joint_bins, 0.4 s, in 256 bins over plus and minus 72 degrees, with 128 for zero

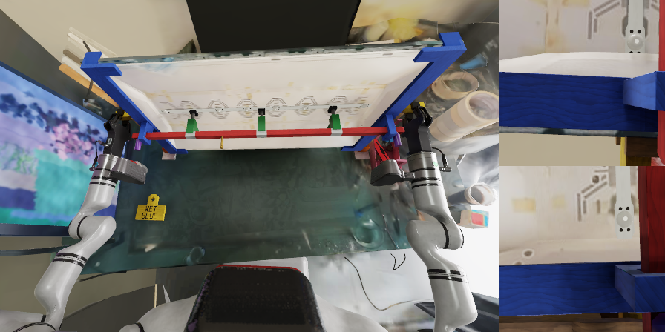R joints -8 105 -89 -88 -166 8 105, 494 -412 250, 100 -9 0, 0 0 100, 20. L joints 5 -87 106 78 136 -23 -102, 499 418 241, 100 0 0, -1 -3 -100, 20. Camera 146 -4 750, 35 6 -94, 2 -100 -6

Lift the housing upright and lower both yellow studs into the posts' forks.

129 126 123 138 141 138 117 0 127 125 130 123 130 124 128 0
